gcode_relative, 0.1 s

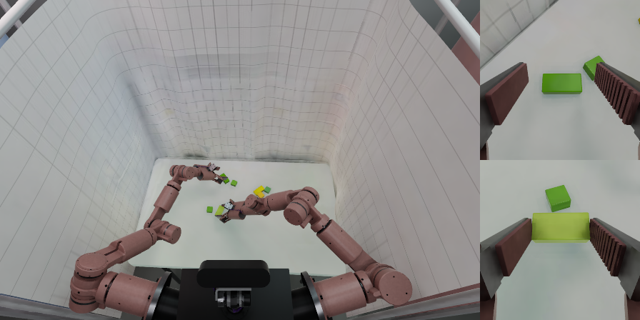R 424 88 44, 29 62 -73, 91 -41 1, 56. L 628 88 70, 40 -56 -73, -82 -57 0, 66. Camera -132 -23 1340, 55 1 -83, 0 -100 -1

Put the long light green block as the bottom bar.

T1 G91 G1 X-0.9 Y1.3 Z-3.2 A0.2 B-0.1 C-0.1 S45.1
T2 G91 G1 X0.0 Y0.0 Z0.0 A0.0 B0.0 C0.0 S66.8
